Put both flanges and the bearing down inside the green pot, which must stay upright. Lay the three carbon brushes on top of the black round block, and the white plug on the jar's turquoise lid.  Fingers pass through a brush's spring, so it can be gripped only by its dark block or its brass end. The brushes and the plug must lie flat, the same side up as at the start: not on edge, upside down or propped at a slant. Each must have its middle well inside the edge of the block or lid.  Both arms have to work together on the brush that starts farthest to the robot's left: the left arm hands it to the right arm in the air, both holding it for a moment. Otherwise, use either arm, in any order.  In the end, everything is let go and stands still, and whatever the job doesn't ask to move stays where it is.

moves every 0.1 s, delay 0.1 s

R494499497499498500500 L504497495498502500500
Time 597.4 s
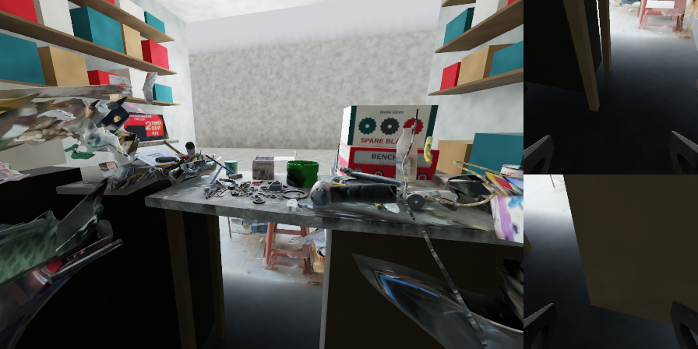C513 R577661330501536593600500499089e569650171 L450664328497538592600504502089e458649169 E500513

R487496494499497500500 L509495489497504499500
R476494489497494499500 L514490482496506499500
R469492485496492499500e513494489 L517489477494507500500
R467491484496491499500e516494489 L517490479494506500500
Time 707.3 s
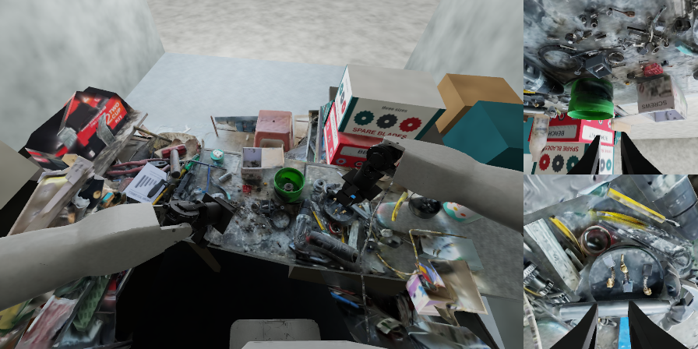C555 R571658332487599490439500579023e654583263 L479650322540578548421503561015e368577242 E500555

R500498501
R500498500
R500497501
R500497501
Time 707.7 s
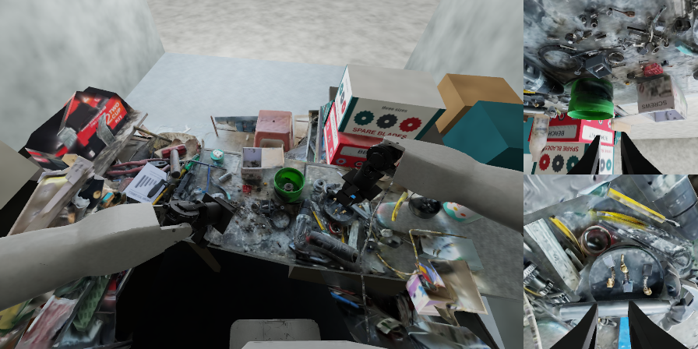C555 R572658332487599490439500579023e654583263 L479650322540578548421503561015e368577242 E500555

R500498501
R500498500
R500498501
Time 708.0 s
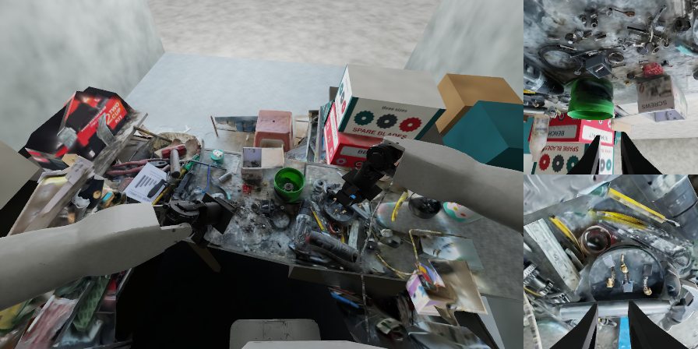C555 R572658332487599490439500579023e654583263 L479650322540578548421503561015e368577242 E500555

R500497501
R500497501
R500498500
R500498500
R500498501
R500497501
R500497501
R500498501
R500498501
R500498501
R500497501
R500497501
R499498500
done
